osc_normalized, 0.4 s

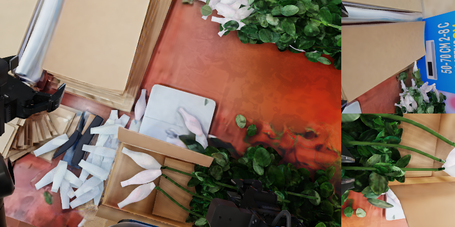R 239 -125 118, 33 37 -87, 94 -4 34, 24. L 358 330 245, 79 -21 -57, -26 -97 -1, 107. Camera 191 16 1002, 19 5 -98, 27 -96 0

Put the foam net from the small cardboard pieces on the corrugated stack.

[0.060, -0.277, 0.389, -0.001, 0.000, -0.002, 0.56, 0.000, 0.000, 0.000, 0.000, 0.000, 0.000, -1.00]
